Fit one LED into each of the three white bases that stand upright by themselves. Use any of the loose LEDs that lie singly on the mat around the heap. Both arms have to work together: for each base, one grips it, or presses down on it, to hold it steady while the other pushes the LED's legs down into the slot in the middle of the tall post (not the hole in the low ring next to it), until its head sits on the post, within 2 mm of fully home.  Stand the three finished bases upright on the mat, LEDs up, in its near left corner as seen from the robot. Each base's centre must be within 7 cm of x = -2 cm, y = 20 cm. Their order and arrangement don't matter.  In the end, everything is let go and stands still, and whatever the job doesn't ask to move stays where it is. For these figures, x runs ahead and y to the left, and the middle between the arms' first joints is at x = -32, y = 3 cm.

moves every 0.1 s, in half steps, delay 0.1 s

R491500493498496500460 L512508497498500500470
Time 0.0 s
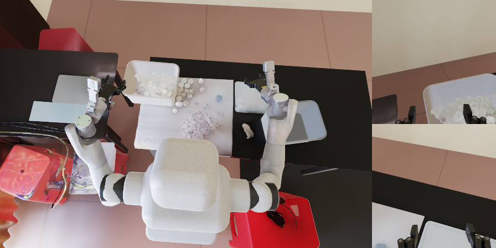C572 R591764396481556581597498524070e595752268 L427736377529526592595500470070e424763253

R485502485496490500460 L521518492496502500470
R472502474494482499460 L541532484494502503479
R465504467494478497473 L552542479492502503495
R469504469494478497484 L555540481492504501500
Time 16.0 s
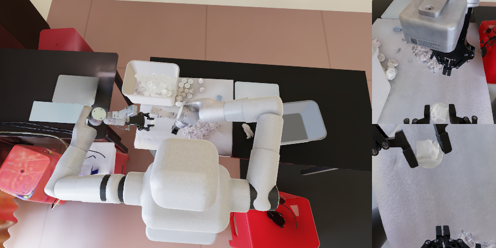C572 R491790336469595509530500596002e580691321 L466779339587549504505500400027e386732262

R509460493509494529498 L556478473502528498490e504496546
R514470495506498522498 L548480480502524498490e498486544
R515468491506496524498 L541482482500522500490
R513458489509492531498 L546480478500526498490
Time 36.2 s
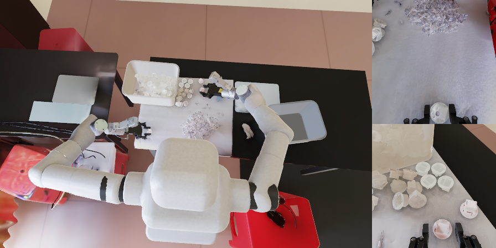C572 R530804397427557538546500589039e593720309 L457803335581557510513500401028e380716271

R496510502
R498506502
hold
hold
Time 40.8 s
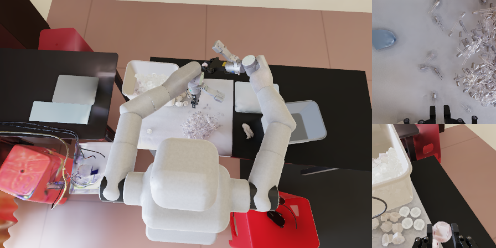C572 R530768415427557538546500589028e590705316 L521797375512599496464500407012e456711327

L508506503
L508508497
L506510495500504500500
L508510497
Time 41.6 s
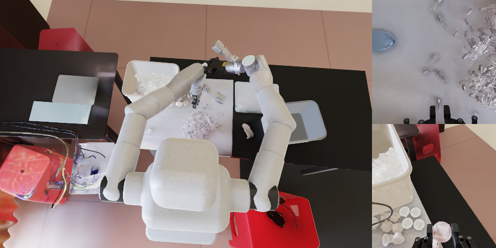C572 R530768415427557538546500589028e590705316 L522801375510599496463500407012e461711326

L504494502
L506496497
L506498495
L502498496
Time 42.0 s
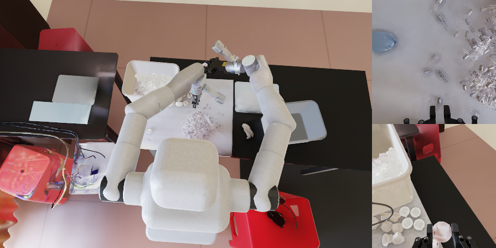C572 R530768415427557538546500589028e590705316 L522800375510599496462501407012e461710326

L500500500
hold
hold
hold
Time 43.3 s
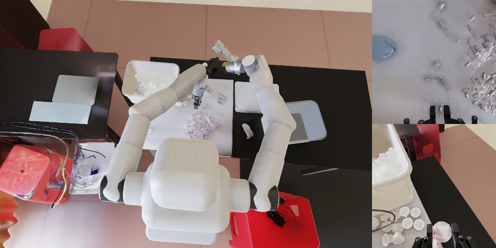C572 R530768415427557538546500589028e590705316 L524803375510599496462500407012e465712325

L502512498
L502512498
L504514498
L504514498
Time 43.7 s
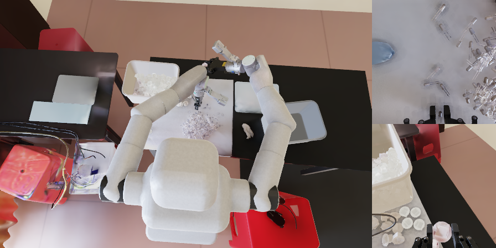C572 R530768415427557538546500589028e590705316 L525805375510599496462500407012e466713324

L500514498
L494514501
L494510501
L496506500
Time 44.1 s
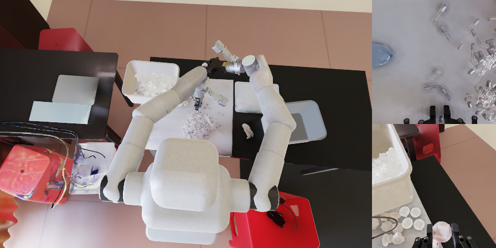C572 R530768415427557538546500589028e590705316 L525806375510599496462500407012e468714324

L496506498
L496506498
L496506498
L496506498
L496506498
L496506498
L496506498500498500488
L496506498500498500488
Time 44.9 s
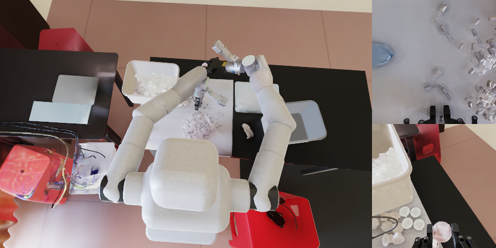C572 R530768415427557538546500589028e590705316 L525806375510599497462501407005e467714324

L496504498500498500495
hold
hold
hold
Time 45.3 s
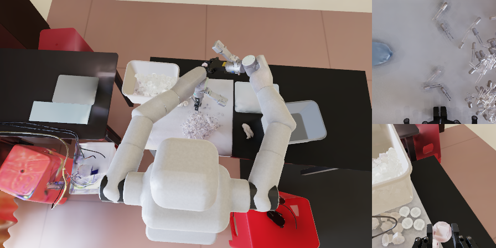C572 R530768415427557538546500589028e590705316 L525807375510599497463501407002e466714324

L498486500
L500470500
R499500488 L494444499497498492498
R496500476500496500490 L488428495495498484498
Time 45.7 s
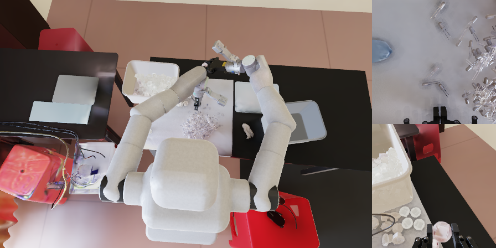C572 R530768415427557538546500589028e592705315 L525802374511599495463500407002e462712325

R498498474 L478430498495496484498
R496498458502492502490 L475440494494496480498
R491498437502488504490 L473446488492496477498
R492500426502486504490 L465450493492494475498
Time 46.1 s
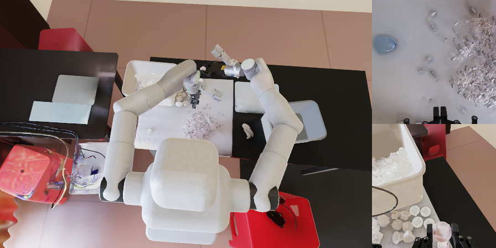C572 R527767406424555534541500591027e598704312 L519791372524596491466499406002e446707328

R492502426500486502490 L467452493494494474498
R492504426500486502490 L467454491494494476498e421480491
R489502425502486504490e541508464 L467456487492496477498e427480486
R494502448500492502490e530510473 L474468496497498486498
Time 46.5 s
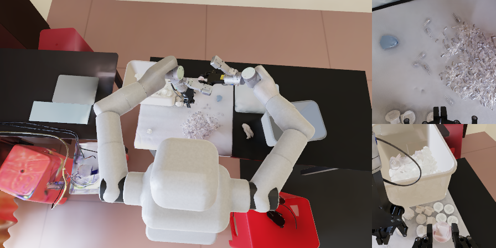C572 R524768391420553526530499595027e606703306 L513782369541590486469499405002e430706326

R490502449498492504490 L476470496497496484498
R485500439500488504490 L477460488494496478498
R482502427500486504490 L465458491494492476498
R490504451500492502490 L475470494497496484498
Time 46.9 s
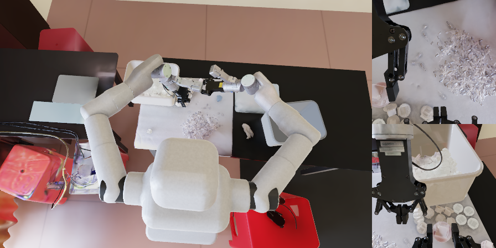C572 R521767381417551521524500597027e610704302 L508777368551585485472500404002e421705323

R486504451500492502490 L477470492497496484498
R477504442502488502490 L475462486494496478498e452490476
R470506430500486502490 L463460489494494476498e445490469
R480504452500490502490 L471474494497496486498
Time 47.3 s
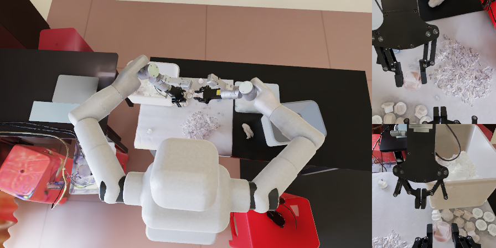C572 R516768369414550513515500599027e613705299 L502770365564575483475500403002e410705318

R474504456500492502490e505516490 L475472492497496484498
R464506451500490502490e501520492 L475464486496496478498
R452508438498488504490 L463460487496494476498
R468506459498492504490 L475472490497496484498
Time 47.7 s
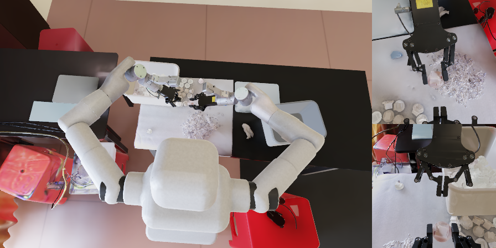C572 R509769359413548508509500600027e614707298 L496764363574565484478500402002e402705312

R463506461500494502490 L475472490497496484498
R452508456 L473464484496496478498
R441508443498494500490 L463462485496494476498
R460506459 L475476488497496486498e476490476
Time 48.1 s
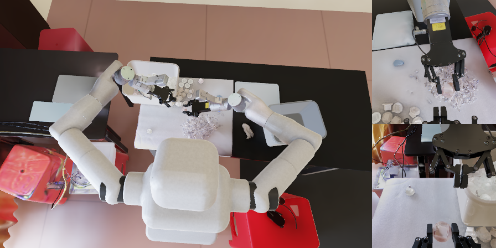C572 R501770351412547505506500600027e613709298 L490758360582554484481500402002e396705306

R459508463 L475476486497496484498e478490476
R448510460 L470468482496496480498
R437508445 L460468481496494478498
R457506462e490522501 L475476486499498484498
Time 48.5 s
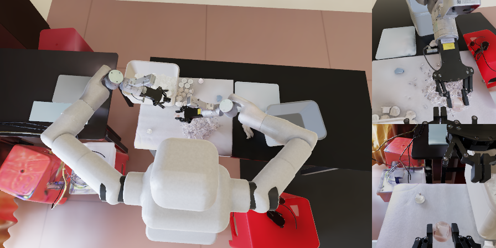C572 R491771344412547505506500600027e611711299 L485752357589543485484500401002e390705299

R457506462e488526501 L470476477496496480498
R448508460 L463468467496494472498
R450504458 L459478469496494478498
R467502471 L470494458496494476498
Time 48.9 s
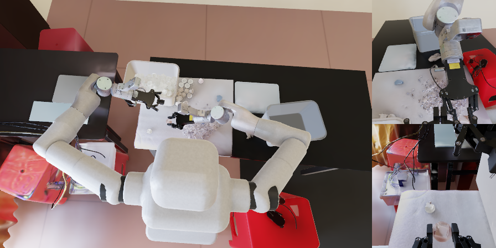C572 R482773338412547504505500600027e608715300 L478748352595529488487500401002e385705291

R476504480 L475502442497494468498
R485504485 L478512454496494478498
R493502491 L490526457494496478498
R500502496 L500528454498494472498
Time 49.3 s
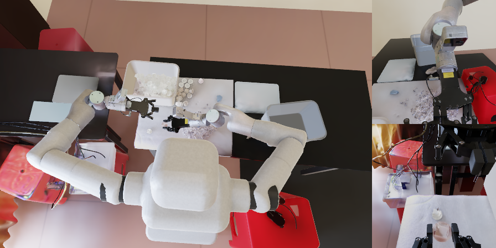C572 R479773335412547504505500600027e606717301 L474748343599510491491502400002e382707284

L500538454494496478498
L507532469495496484498
L514526481497498486498
L515526483497498488498
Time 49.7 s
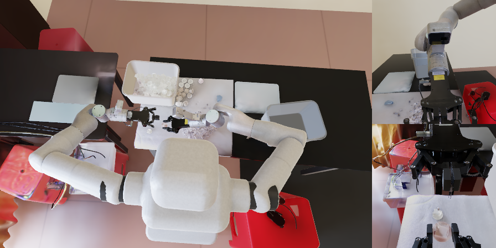C572 R479773335412547504505500600027e606717301 L475754336600498493493501400002e382710283

L511520487499498490498
L509516489499498492498
L507510493
L510508497498498496498
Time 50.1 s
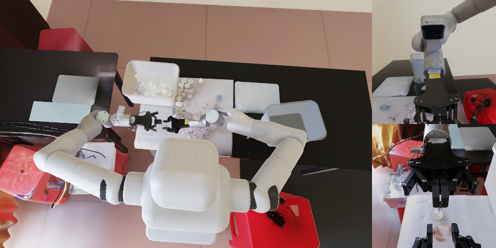C572 R479773335412547504505500600027e606717301 L477758333599491494494500400002e384714284

L510506501
L512508501500498496498
L510508503501498494498
L508506501
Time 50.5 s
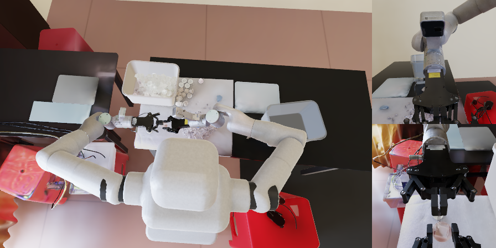C572 R479773335412547504505500600027e606717301 L479760333599488496496501400002e384716285

L504502502
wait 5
L500502500
L498506498
L496508498
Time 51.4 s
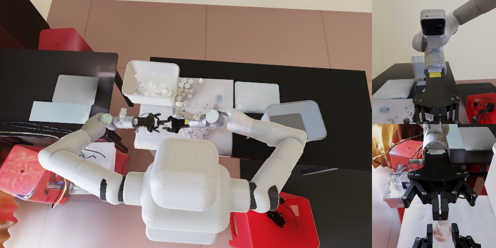C572 R479773335412547504505500600027e606717301 L479761333599488496496501400002e385717285

L496510498
L498508498
L500506498
hold
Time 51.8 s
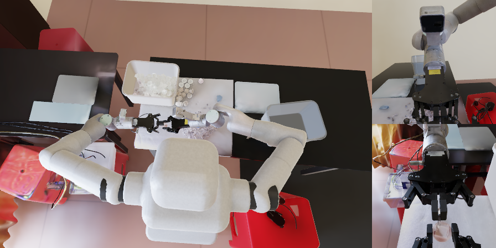C572 R479773335412547504505500600027e606717301 L479762333599488496496501400002e385718286

hold
L498502500
L498504500
L500504500
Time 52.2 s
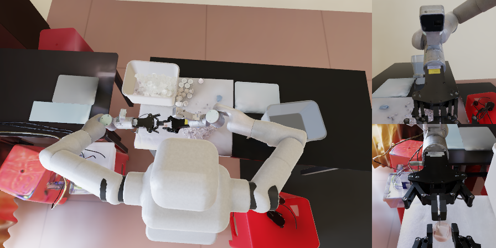C572 R479773335412547504505500600027e606717301 L479762333599488496496501400002e386718286

L500504498
hold
L498504500
hold
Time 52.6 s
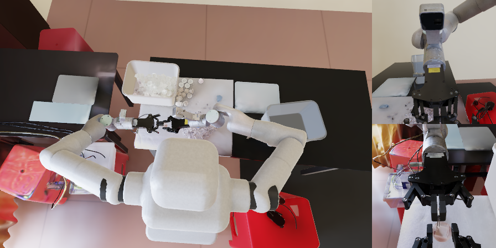C572 R479773335412547504505500600027e606717301 L479763333599488496496501400002e386718286

hold
L498502500
L498504500
L500506500
L500506500
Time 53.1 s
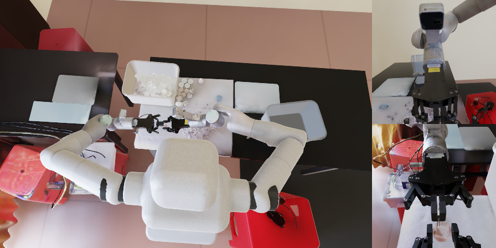C572 R479773335412547504505500600027e606717301 L479763333599487495495501400002e386719286

L498506500
L498508500
L498506500
L500500500
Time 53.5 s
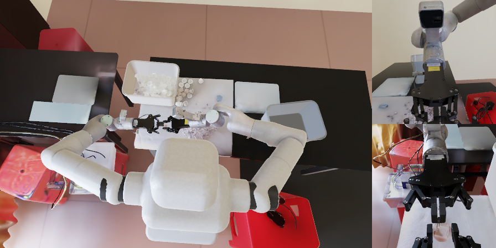C572 R479773335412547504505500600027e606717301 L479764333599487495495501400002e386719286

L500500500
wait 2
L498502500
L496504500
L498506500501500508498
L502508500501500516498
L500506500502500520498
L500504502502500520498
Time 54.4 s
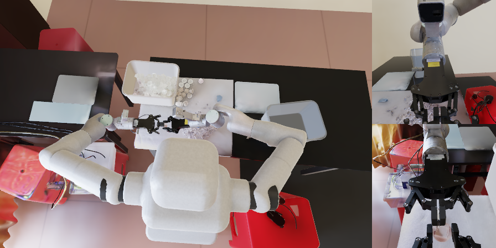C572 R479773335412547504505500600027e606717301 L479766333600496495495501400002e385716285

L500504500502500520498
L500506500504500518498
L500506500504500520498
L500508500502500520498
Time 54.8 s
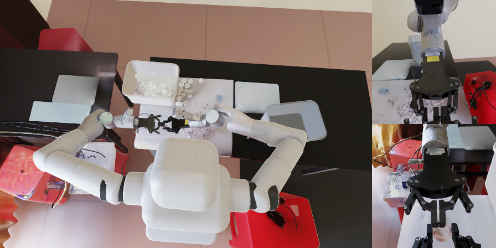C572 R479773335412547504505500600027e606717301 L480767333599510495495502400002e383712284

L498502500501500512498
L496504500
L496508500
L496510500
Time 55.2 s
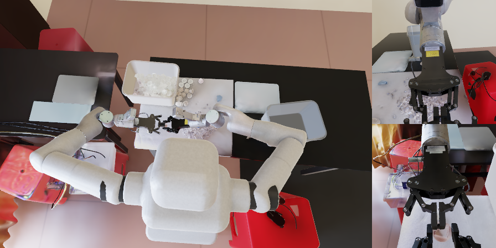C572 R479773335412547504505500600027e606717301 L480767333599515495495502400002e382710283

L496512502
L496514500
L494514501
L494516499
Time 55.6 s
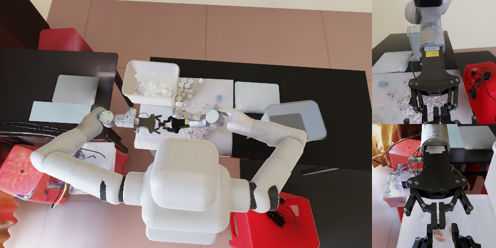C572 R480774335412548504505500600027e606717301 L481768333599514495494503400002e382711283

L500500500500500500498
hold
R498496500
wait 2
L500502500500500500514
L500502500500500500510
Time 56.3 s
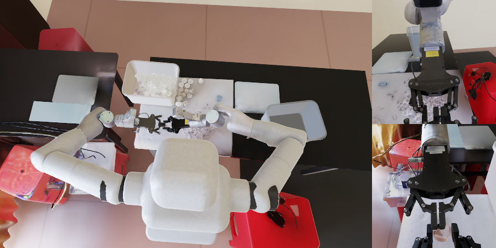C572 R480773335412547504505500600027e606717301 L481768333599514495494503400004e382711283

L500502500500500500507
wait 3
L496496498
L492492499
L470472503
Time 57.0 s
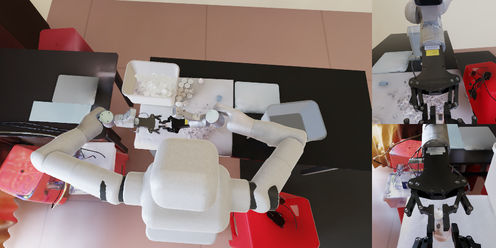C572 R479773335412547504505500600027e606717301 L480768333599514495494502400011e382710282

L452454506
R496512496500504498490 L453454510502498502500
R492518495500508496490 L465464509503498506500
R485530487497514494490 L486458529503496512500
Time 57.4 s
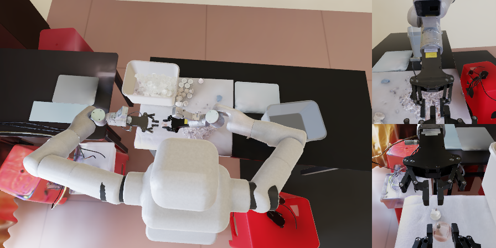C572 R479774336413548508508499600027e606718301 L471762333598517495494501400011e380706279

R479538484497518494490 L500448550504496518500
R478538478497516494490 L509442557505496516500
R478540478495516494490 L523452558506496520500
R476542480495518494490 L537464559504496524500
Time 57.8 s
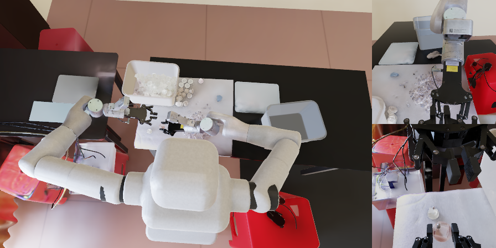C572 R475780335417551520522499598027e603723301 L472755343595531498498500400011e379703279

R476542478495518492490 L545464556504496522500
R474544478495516494490 L552484548504496522500
R474548480495516494490 L560504539504498522500
R476554482494516495490 L567514532502498522500
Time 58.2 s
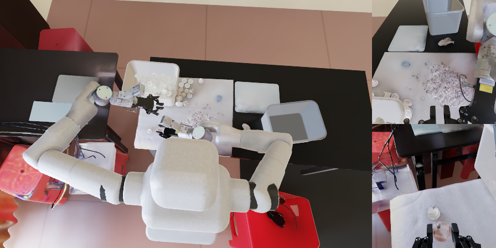C572 R471788333422555530535498594027e597730299 L481754352588548501501500400011e383703287

R481552486496508496490e470544482 L565520529502498522500e531520554
R485554491e477536484 L566524524502498522500e535522553
R490554497 L566526522500496522500
R492542497 L566530518500496522500
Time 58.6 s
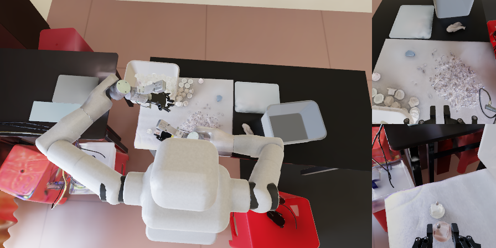C572 R467798333424557532539499592027e592736297 L493761358578563504505500400011e390706298

R495530494 L564532519500498522500
R498522496 L562536517498498524500
R500516496 L562536519498496524500
R500514496 L564536517500496522500
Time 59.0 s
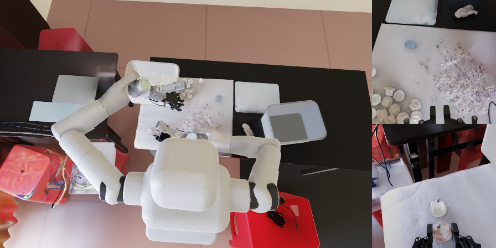C572 R467801333424557532539499592027e590738297 L504770362565576505508500400011e401708309

R499512494 L562538517500496522500e575518552
R501512494 L561540515498498524500
R501512494 L563538515496496522500
R502512496 L562540517498496522500
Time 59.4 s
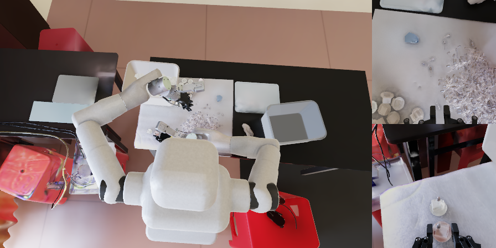C572 R466802332424557532539499592027e590738297 L514778365552585506511500401011e414711318

R502510496 L560542517498496524500
R502506496 L558544517496496524500
R500504496 L556540515498496522500
R500504496 L535524511499498514500
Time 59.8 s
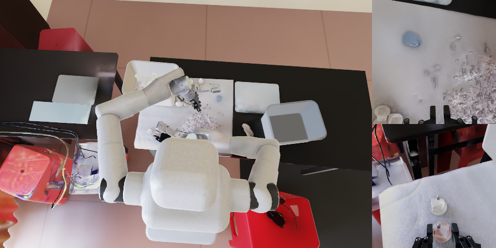C572 R466803332424557532539499592027e590738297 L526789368535594505515500401011e435712326

R500504496 L527522506499498508500
R502504498 L517526511499498508500
R502504498 L518528504499498508500
L516524503499498506500
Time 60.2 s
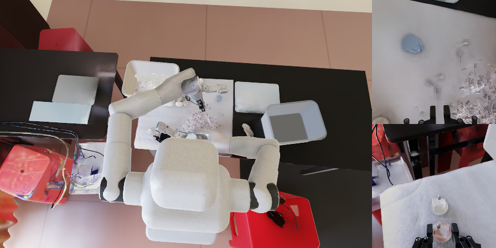C572 R466803332424557532538500592027e590738297 L530794369528596505516500401011e446712327

L514518503499498506500
L510514501e528490502
L508506501e516488503
L501504506
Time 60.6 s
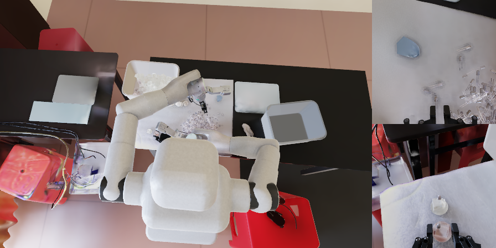C572 R466803332424557532538500592027e590738297 L531798369525597504517500402011e451712327

L504506504500500502500
L506510501
L506512499
L502508500500500502500
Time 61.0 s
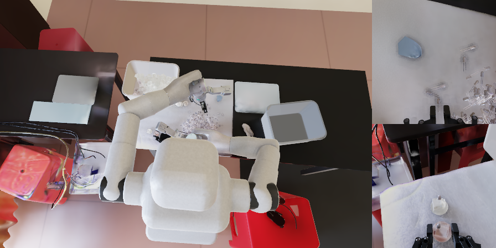C572 R466803332424557532538500592027e590738297 L532799370524597505517500402011e453712327

hold
L504498500
hold
hold
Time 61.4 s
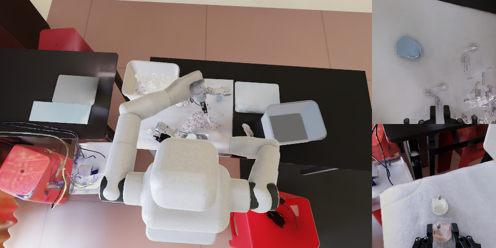C572 R466803332424557532538500592027e590738297 L532800370523597505517501402011e454712326

hold
L504502502
L508508501
L508512501
L508514499498500498500
L508514499
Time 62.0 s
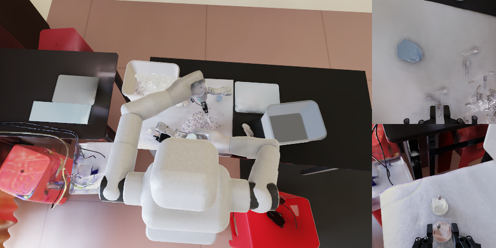C572 R466803332424557532538500592027e590738297 L534801371524597504517500402011e456713326

L506512499
L506512499
L506512499
L508514499
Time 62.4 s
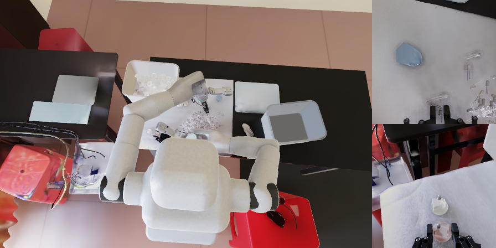C572 R466803332424557532538500592027e590738297 L535804371524597504518500402011e458714326

L508514499
L502514498
L498514496
L496508498
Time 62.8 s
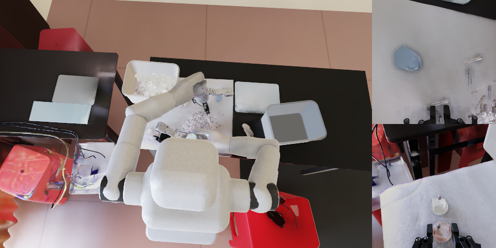C572 R466803332424557532538500592027e590738297 L536805371525597504517500402011e460715325

L496508498
L496508498
L496506498
L496506496
L496506496
L496506498
L498506498
L498506498
L496506498
